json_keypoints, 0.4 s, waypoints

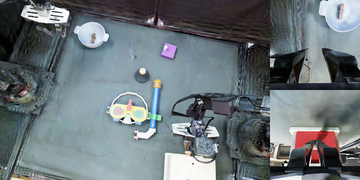R -94 -213 61, -70 -9 -71, 12 -99 0, 5. L 212 353 148, 1 0 -100, 7 -100 0, 30. Camera -101 -10 727, 26 5 -96, 21 -98 1
{"right": {"points": [-9.9, -202.9, 146.2, -95.7, -201.1, 61.3, -92.6, -225.4, 61.3]}, "left": {"points": [210.7, 353.0, 268.0, 213.3, 328.3, 148.0, 209.9, 377.9, 148.0]}}

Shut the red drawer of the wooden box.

{"right": {"points": [21.2, -200.4, 156.7, -67.3, -179.3, 72.0, -59.1, -243.4, 72.1]}, "left": {"points": [210.5, 353.1, 268.2, 213.1, 328.1, 148.2, 209.6, 378.2, 148.2]}}
